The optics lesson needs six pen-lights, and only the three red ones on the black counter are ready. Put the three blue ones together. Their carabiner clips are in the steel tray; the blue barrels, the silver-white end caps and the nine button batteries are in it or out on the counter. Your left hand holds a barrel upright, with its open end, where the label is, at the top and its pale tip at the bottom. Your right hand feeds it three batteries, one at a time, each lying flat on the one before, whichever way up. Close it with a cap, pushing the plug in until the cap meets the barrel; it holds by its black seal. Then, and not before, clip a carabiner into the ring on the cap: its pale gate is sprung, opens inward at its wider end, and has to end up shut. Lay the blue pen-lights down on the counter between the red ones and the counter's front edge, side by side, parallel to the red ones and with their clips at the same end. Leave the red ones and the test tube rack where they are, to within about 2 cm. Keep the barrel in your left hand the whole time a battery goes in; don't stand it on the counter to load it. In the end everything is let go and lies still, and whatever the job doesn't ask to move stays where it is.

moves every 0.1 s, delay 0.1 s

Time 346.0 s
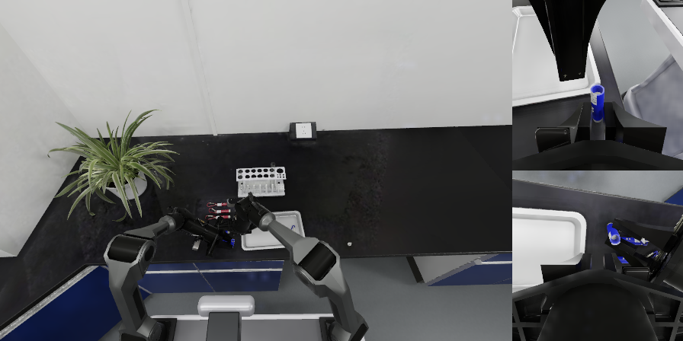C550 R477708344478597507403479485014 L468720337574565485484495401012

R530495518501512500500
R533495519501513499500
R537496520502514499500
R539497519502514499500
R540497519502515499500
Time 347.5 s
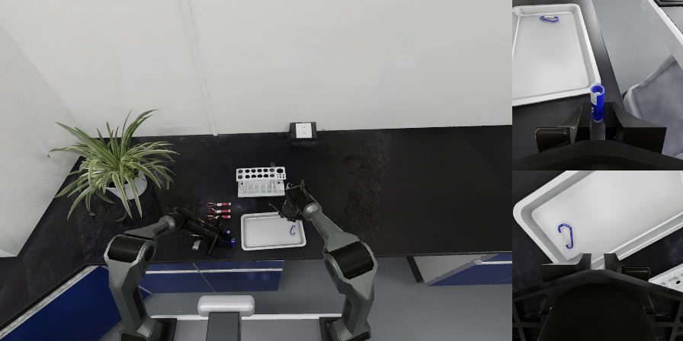C550 R524709360491598519412483544014 L468720337574565485484495401012

R546502502501516498500
R544503501500515498500
R544503499500515497500
R545504496500515497500
R543504495500515497500
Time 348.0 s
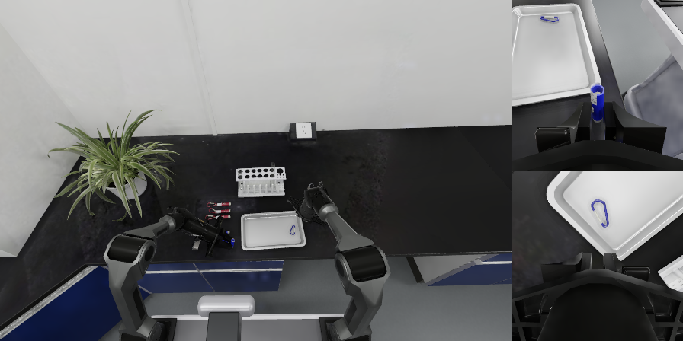C550 R539710360496598520422484560014 L468720337574565485484495401012

R544504493500515498500
R544505491500515498500
R542505491500514497500
R542506489499515497500
R542506486499516497500
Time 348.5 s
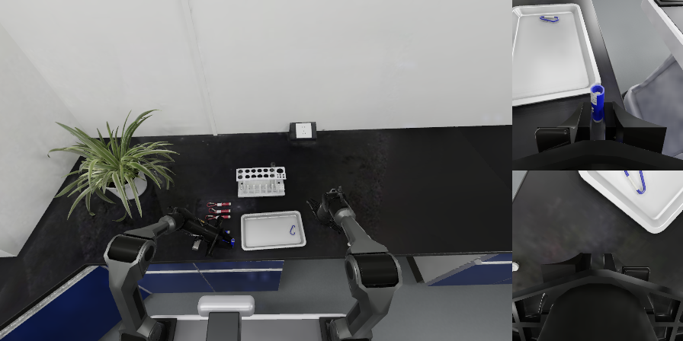C550 R558712356503598521438485577014 L468720337574565485484495401012

R540506486499515498500
R539507483499515498500
R539508482498515497500
R536508482498513497500
R532508483498512498500
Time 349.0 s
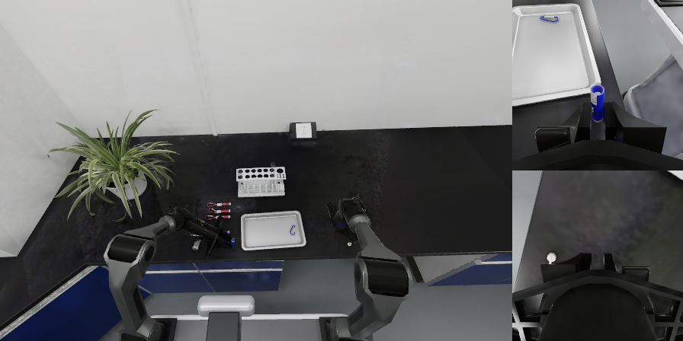C550 R573714350509598519457486589014 L468720337574565485484495401012

R527507485498510498500
R522507486498508498500
R519506488498507498500
R514505491498504498500
R511506493497503499500
